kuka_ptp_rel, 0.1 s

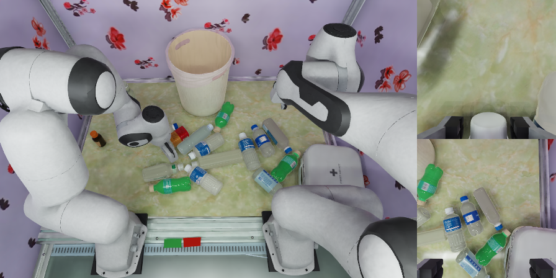R joints -1 -38 -1 -158 -1 121 45, 333 -317 319, 2 0 -100, -3 -100 0, 78. L joints -17 20 6 -155 61 177 -154, 341 180 30, 8 7 -99, 80 59 11, 41. Camera -127 -27 938, 48 1 -87, -1 -100 -2

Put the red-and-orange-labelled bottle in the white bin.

R: GRIP(78.0)
L: PTP_REL {A1 0.48, A2 -0.23, A3 -0.46, A4 -0.18, A5 -0.38, A6 -0.14, A7 0.52}
L: GRIP(36.4)
